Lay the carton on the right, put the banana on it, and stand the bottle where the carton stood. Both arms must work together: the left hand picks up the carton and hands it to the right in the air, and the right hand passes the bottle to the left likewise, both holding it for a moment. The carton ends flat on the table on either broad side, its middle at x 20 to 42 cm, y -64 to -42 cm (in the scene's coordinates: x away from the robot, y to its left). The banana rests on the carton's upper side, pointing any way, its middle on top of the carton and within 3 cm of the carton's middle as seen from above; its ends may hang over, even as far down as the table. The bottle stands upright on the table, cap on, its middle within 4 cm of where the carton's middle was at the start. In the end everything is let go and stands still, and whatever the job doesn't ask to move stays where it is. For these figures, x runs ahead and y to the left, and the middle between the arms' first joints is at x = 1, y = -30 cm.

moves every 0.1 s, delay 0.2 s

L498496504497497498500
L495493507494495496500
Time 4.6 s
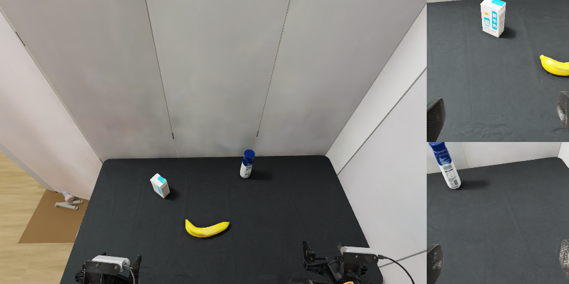C550 R582678297502553585600505494100 L433678290510560579599497490100

L492487515490490494500
L490481521488486492500
L490480528487483491500
L491480533487482491500
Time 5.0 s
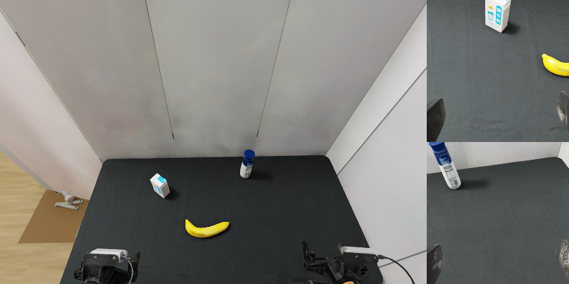C550 R582678297502553585600505494100 L431677293507567574600492497100

L493483539488482493500
L495485543488481494500
L497489532493486496500
L499492533495486497500
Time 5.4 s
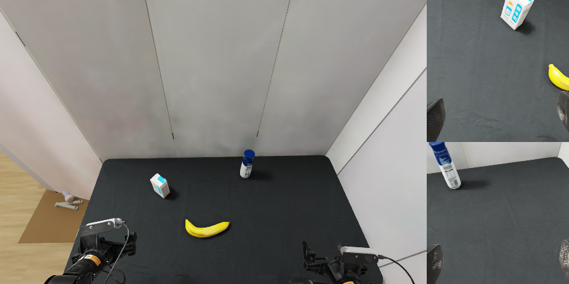C550 R582678297502553585600505494100 L428672303501578562597485518100

L499495537494486498500
L501496537494487498500
L503498539495487499500
L505501541495486500500
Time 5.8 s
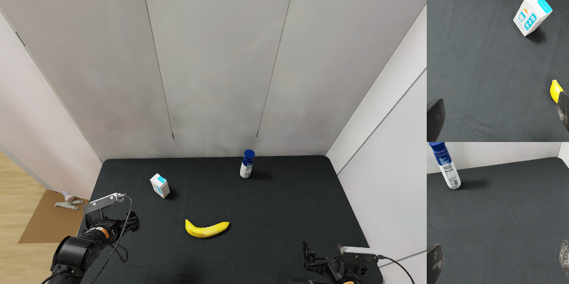C550 R582678297502553585600505494100 L427671313494584553593485534100

L506503543496486500500
L508507544497486501500
L510510544497487501500
L511512544497486501500
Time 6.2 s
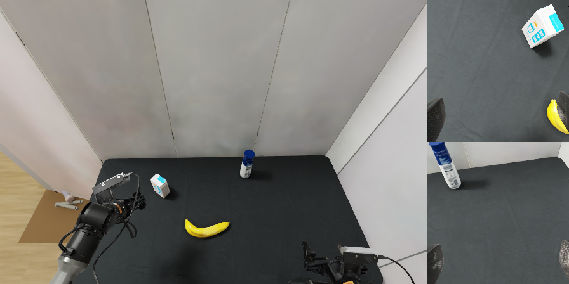C550 R582678297502553585600505494100 L428673325486588545586488549100

L508508531499490501500
L509509529500491501500
L511513532500491502500
L513518537499489503500
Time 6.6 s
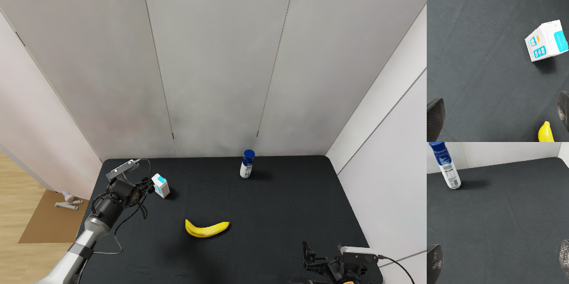C550 R582678297502553585600505494100 L430678337479591537579493561100

L510513528500492502500
L511515526501493502500
L513518528501492503500
L516523533501491503500
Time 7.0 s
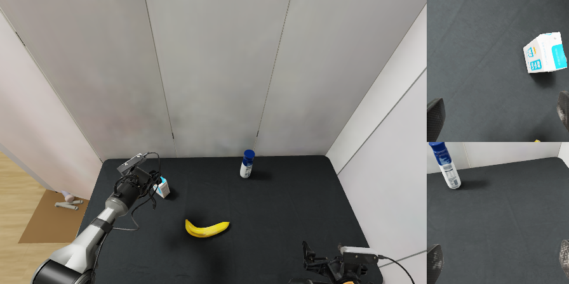C550 R582678297502553585600505494100 L433684346473591532573498568100

L512517525501493502500
L511518522502494502500
L512518521502494503500
L513520522503494503500
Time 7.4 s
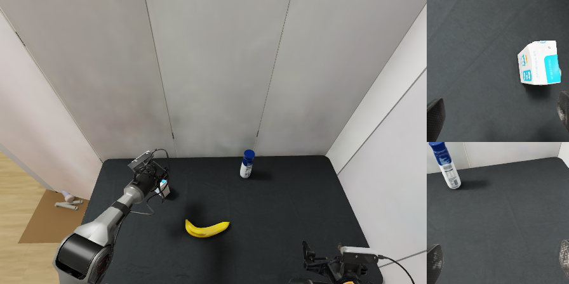C550 R582678297502553585600505494100 L437691354467590529567501574100

L512518520502494502500
L509512516502496501500
L507509513502497501500
L506508510502497502500
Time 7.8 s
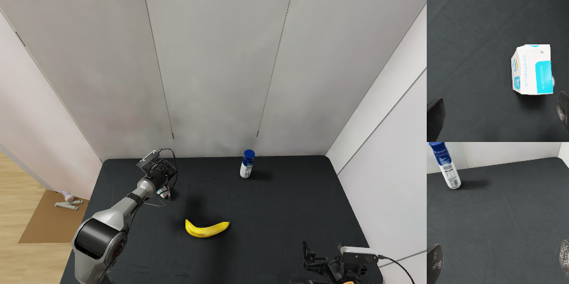C550 R582678297502553585600505494100 L440698360463589527562503578100

L506507509502497502500
L506506509502498501500
L506506508
L505505508502498501500
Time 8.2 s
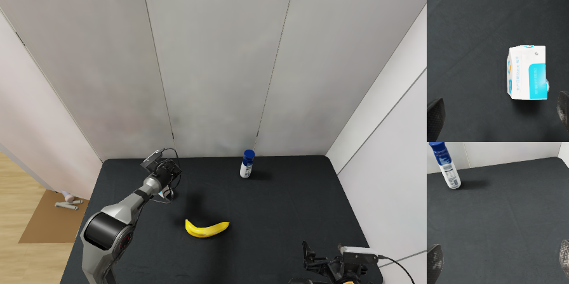C550 R582678297502553585600505494100 L441702362460588526560503580100

L506505508
L505504507
L504502505
L503500504
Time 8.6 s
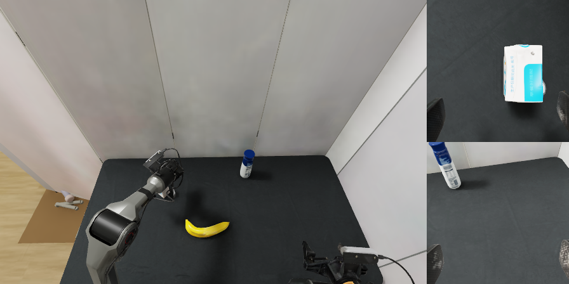C550 R582678297502553585600505494100 L442704364459588526559504581100

L502499504
L502498504
L502498504
L502499503
L502499503
L502499503
L502499503
L502499503
L502499503
L502499503
L501499502
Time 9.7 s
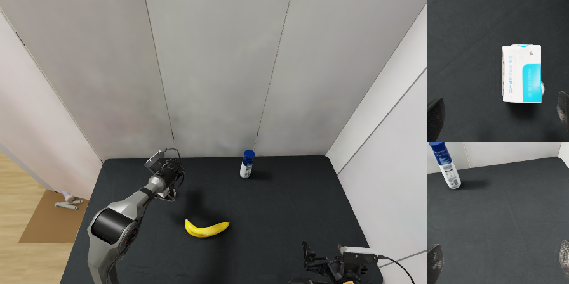C550 R582678297502553585600505494100 L443704364459587526558504581100

hold
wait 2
L497512507
L495522513
L493526516500501500500
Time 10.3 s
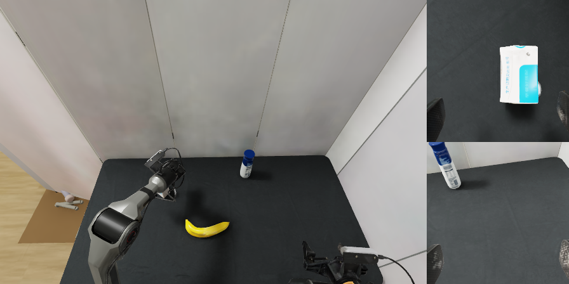C550 R582678297502553585600505494100 L443704365459587527558503581100

L493518512
L493514510
L494513509
L493513509500500500500
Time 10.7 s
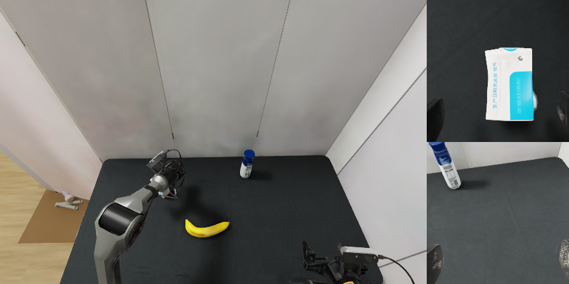C550 R582678297502553585600505494100 L442712369459587527560503580100

L494512508
L494509507
L495507506
L495507505
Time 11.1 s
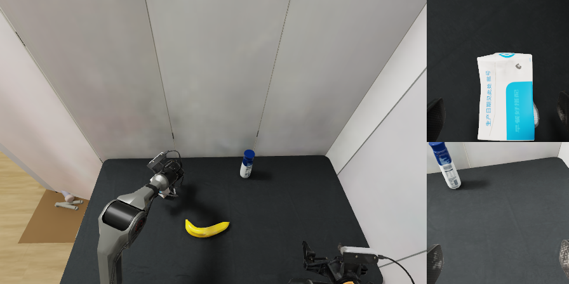C550 R582678297502553585600505494100 L441716371459587527560503580100

L495507505500500500500
L494507505
L495504504
L496502503
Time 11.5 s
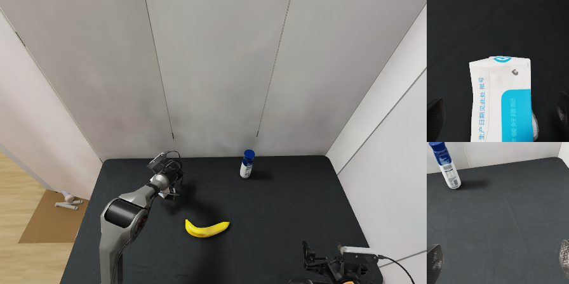C550 R582678297502553585600505494100 L441719373460587527561503579100

L496500501
L496500501
L496500500
L496500500
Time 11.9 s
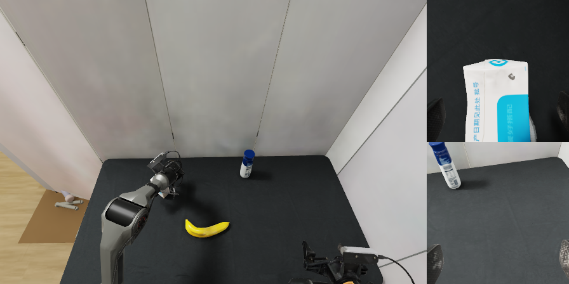C550 R582678297502553585600505494100 L440720374460587528561503579100

L496500500
L496500500
L496500500
L497500500
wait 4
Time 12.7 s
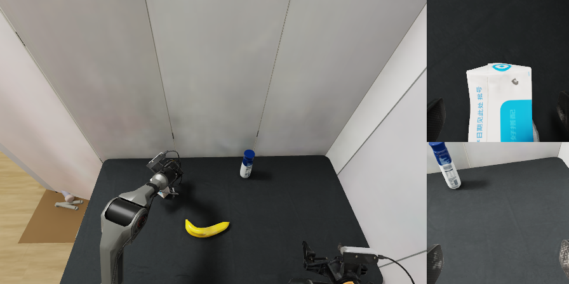C550 R582678297502553585600505494100 L440720374460587528560503580100

L500500500500500500460
L500500500500500500460
L500500500500500500460
L500500500500500500460
L500500500500500500460
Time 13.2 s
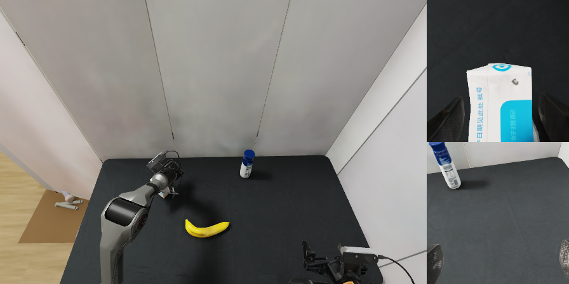C550 R582678297502553585600505494100 L440720374460587528560503580060

L500500500500500500460
L500500500500500500461
L500500500500500500462
hold
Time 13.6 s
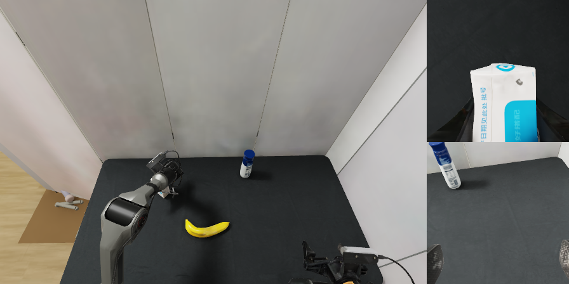C550 R582678297502553585600505494100 L440720374460587528560503580040

L500487500
L500473500
L503461497499502499490
L505451494497503497490
L513463486494507493490
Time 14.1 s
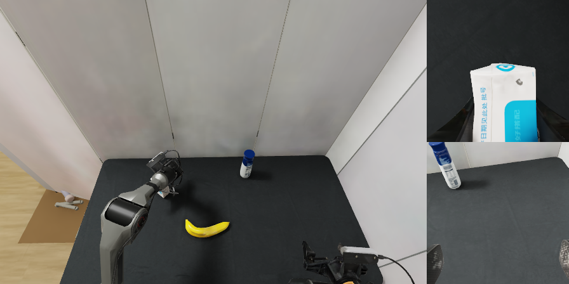C550 R582678297502553585600505494100 L440718374460588527561504579040

L519480479490510490490
L524494474487512488490
L526500471486514487490
L527500470487515486490
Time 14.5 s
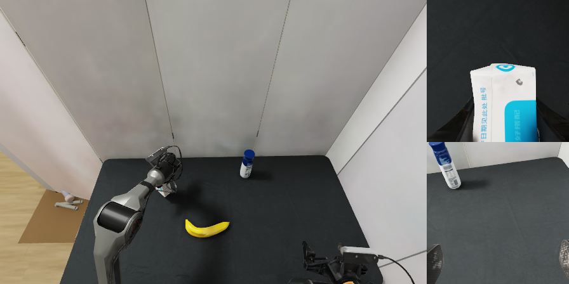C550 R582678297502553585600505494100 L444710371468592523568505573040

L529499469487515485490
R495498503499496499500 L531496471489515483490
R490496507497491498500 L532495471490515482490
R482492513495484497500 L533492472492515481490
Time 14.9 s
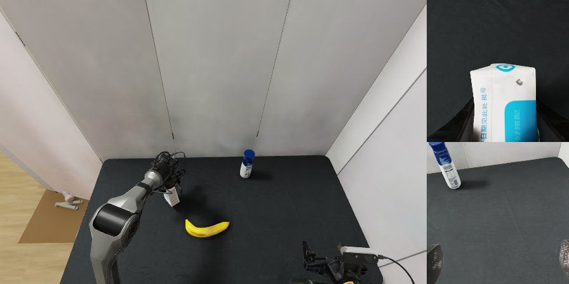C550 R582678297502553585600505495100 L453712362486598511579504561040

R476488518494480496500 L534491473493515480490
R472485521495477496500 L536488474495515479490
R470484523496476497500 L537486475496515479490
R469485524497475497500 L538484478499514478490
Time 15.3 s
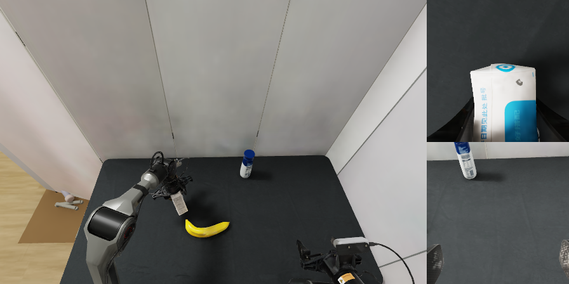C550 R577677300490558581599502511100 L463712354506600501588494547040

R468485525497475497500 L538482481500514477490
R467486527498475498500 L538480483502513476490
R466487528499476499500 L538478485504512475490
R465489530499476499500 L537477487506510475490
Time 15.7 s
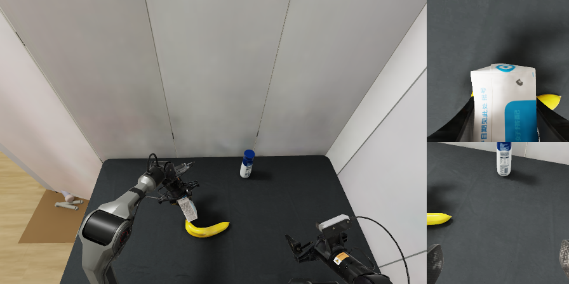C550 R567673307471563572592500538100 L474710347528596495591475532040

R464490531500476499500 L536475490507509475490
R474493523500483500500 L526479494506506482490
R474495522501484501500 L524478496506505483490
R470497524500483501500 L524476497507504482490
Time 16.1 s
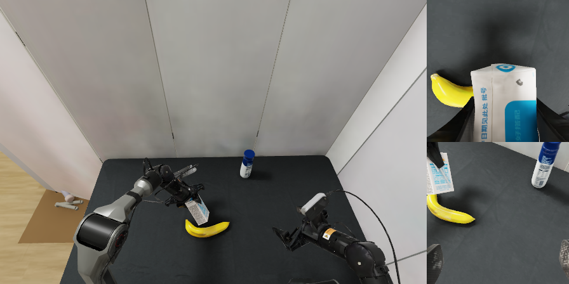C550 R556670315454566560579500561100 L484706343549587494586453520040

R473497523501485501500 L522477497507503483490
R471499525501485501500 L521476499508502483490
R468501526501484502500 L521475500510502482490
R468503526501484502500 L519475501510502483490
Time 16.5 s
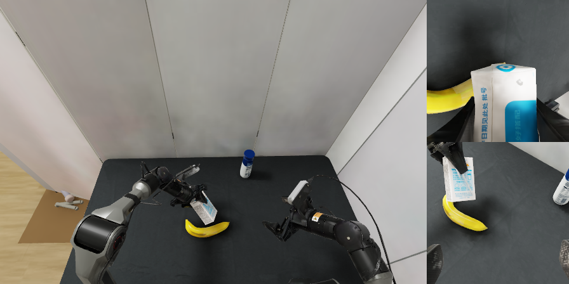C550 R547670321444566550567500575100 L490703342561579496579439512040

R466506526502485502500 L518474502510501483490
R465508527502486502500 L517474503510500484490
R464510528502485502500 L516474504511499483490
R475506520502490502500 L512477504509499487490
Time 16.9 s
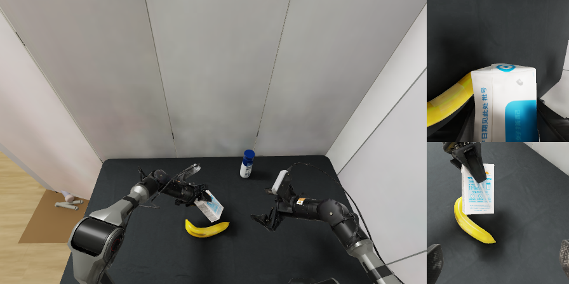C550 R537672329435566538552502585100 L495699343572569502569428503040

R474510518502491502500 L510477505509498488490
R471514519502492502500 L509476506510497487490
R466518522501491502500 L510474507512497486490
R475514517501494501500 L508476505509497488490
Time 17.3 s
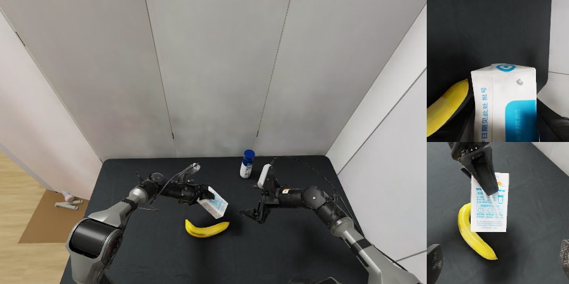C550 R527676334429564530541501591100 L498696344579561508561421496040

R475516515501496501500 L507477505508497490490
R474517514 L505479504507497491490
R474519514 L505480504507498491490
R477517512 L504480503506498492490
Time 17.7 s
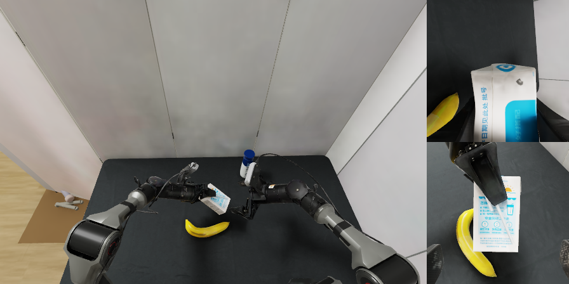C550 R518682339427563525534501594100 L499693346583553516555417490040

R483512510 L504480502505498493490
R486510509 L503482501503499494490
R487508508 L503483500502499494490
R488508507 L503484499501499495490
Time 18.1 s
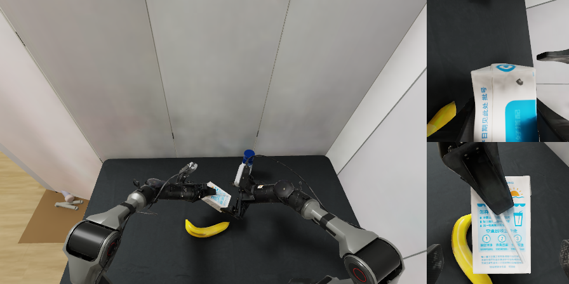C550 R512687341427563525533501594100 L500692348584550520553416486040

R490507506 L504484498501500495490
R491506505 L504485498501500495490
R491506505 L504484498501500495490
R491506505 L504484498501500495490
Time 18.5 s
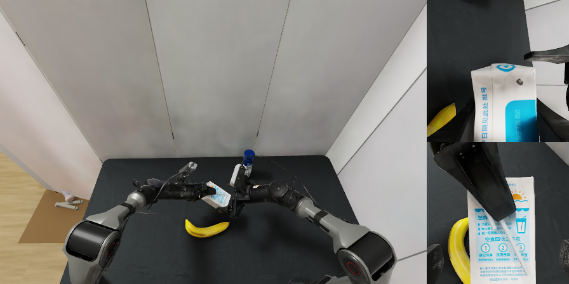C550 R509690343427563525534501594100 L499692348585549520552416486040

R492506505 L504484498501500495490
R495504504 L504485498501500495490
R496502503 L504485498501500495490
R497501503 L504486498501500496490
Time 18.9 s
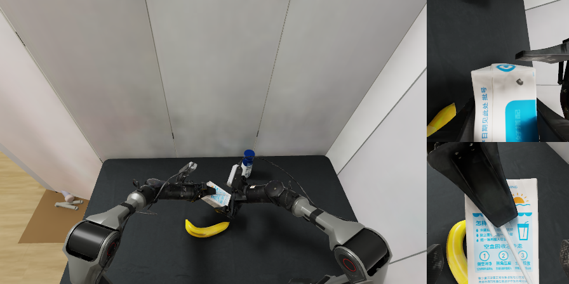C550 R506691343427563526534501594100 L499692348585549520552416486040

R498501503 L503488497501500496490
R498501502 L503488497501500496490
R498501502 L503489497500501496490
R498501502 L503490498500501497490
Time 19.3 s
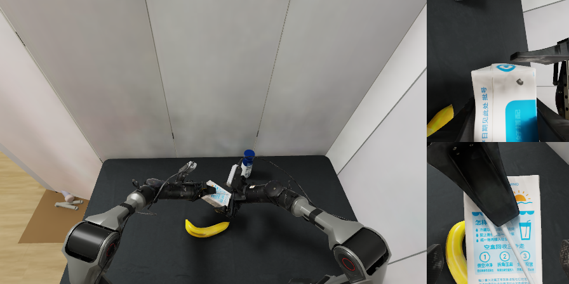C550 R506691344427563526534501594100 L500691348585548521551415486040

R498501502 L503489497500501497490
R498501502 L503489497500501497490
R498501502 L503489498500501497490
R498501502 L503489498501501497490
R499501501 L503489498501501497490
L503489498501501497490
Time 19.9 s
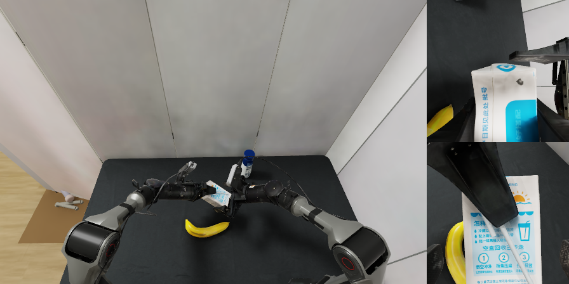C550 R506691344427563526534501594100 L500691348585548521551415486040

L503489498500501496490
L503489498500501496490
L503490498500500497490
L503490499
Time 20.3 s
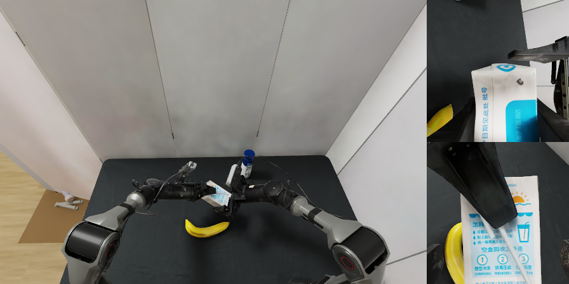C550 R506692344426563526534501594100 L500691348585548521551415486040

L503491499
L502492499
L502492500
L502492500
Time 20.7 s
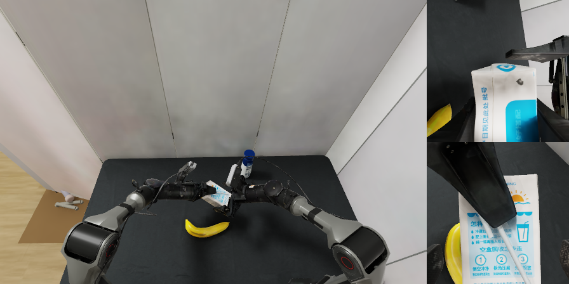C550 R506692344427563526534501594100 L500690348585548521551415486040

L502492499
L502492499
L502492499
L502492499
L502493499
L502494500
L502495499
L502495499
R500500500500499500460 L502495499
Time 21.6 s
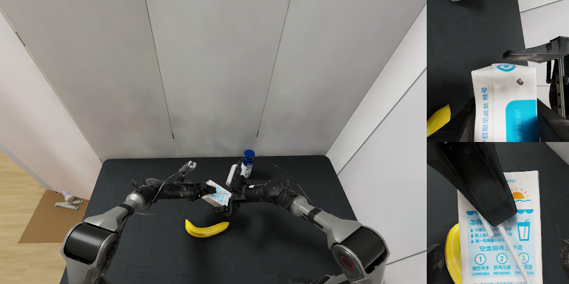C550 R506692344427563526534501594100 L500689348586547521550415485040

R500500500500499500460 L502495500
R500500500500499500460 L502495500
R500499500500500500460 L501496500
R500499500500500500460 L501496500
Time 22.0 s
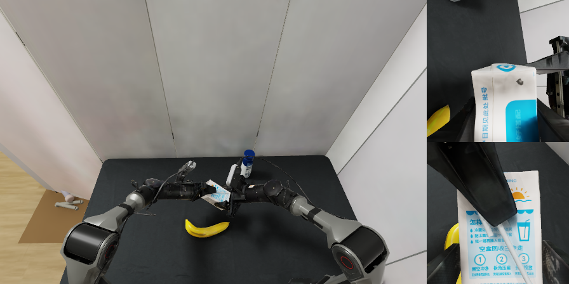C550 R506692344427563526533501594064 L500689348586547521550415485040

R500499500500500500460 L502496499
R500500500500500500460 L502496499
L501496500
L501496500
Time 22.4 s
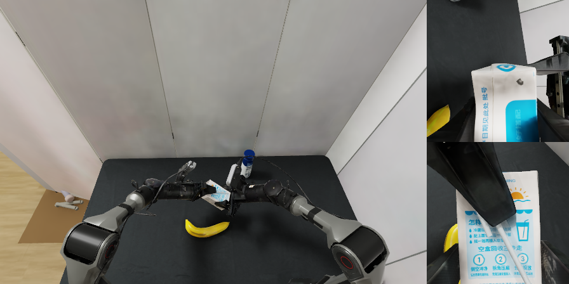C550 R506692344427563526534501594062 L500689348586547521550415485040

L501496500
L502496499
L502496499
L502496499
L501496500
L501496500
L501496500
L502496499
L502496499
L501496500
L501496500
L501496500
L501496500
L502496500
L502496499
L501497499
L501497500
L501497500
L501497500
L501497500
L502497499
L502497499
L501497500
L501497500500500499540
L501497499500500499540
R503501500 L490493497500500499540
R505500501 L477494496501501502534
R519504503500503497490 L466496495503502505519
R531508505499505495490 L459500493506503508507
